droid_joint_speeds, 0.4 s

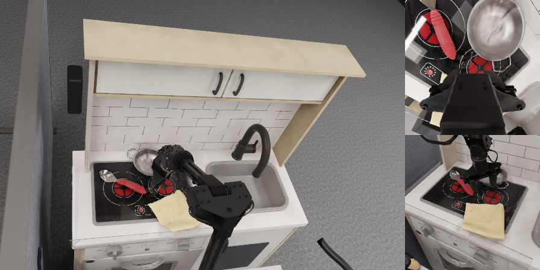R joints 5 11 26 -3 43 -38, 321 23 59, 17 -4 -99, 68 -72 14, 41. Camera -206 243 885, 61 -32 -73, -19 -95 26

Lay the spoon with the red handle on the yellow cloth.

[0.27, 0.15, -0.23, -0.05, 0.18, 0.02, 0.25]
